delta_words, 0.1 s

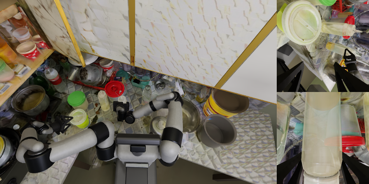R -101 970 518, 6 62 78, -100 2 7, 67. L -432 919 347, 48 66 58, 42 -75 52, 59. Camera 1167, 2 84 54, 100 -2 0

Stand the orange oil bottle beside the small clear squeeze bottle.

R left 41 up 4 near 2 tipaway 1 ccw 1 tipleft 1 close 7 L right 0 tipaway 0 open 2
